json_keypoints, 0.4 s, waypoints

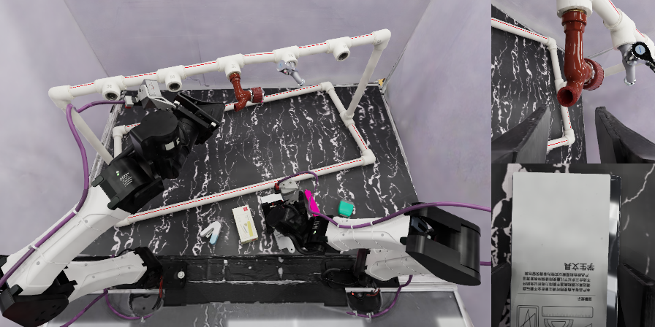R 187 -78 20, 75 25 -62, 31 -95 0, 78. L 290 95 395, 96 -24 -11, -5 -56 82, 34. Camera -121 22 852, 51 1 -86, 0 -100 -1
{"right": {"points": [97.2, -107.8, 93.9, 171.6, -31.9, 19.8, 202.1, -124.6, 19.8]}, "left": {"points": [174.6, 124.1, 408.2, 289.0, 79.9, 417.3, 291.6, 110.4, 372.7]}}

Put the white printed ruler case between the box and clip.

{"right": {"points": [99.5, -107.1, 90.8, 184.6, -52.0, 20.5, 200.9, -107.0, 20.5]}, "left": {"points": [174.6, 124.0, 408.5, 289.1, 79.8, 417.6, 291.6, 110.6, 372.8]}}
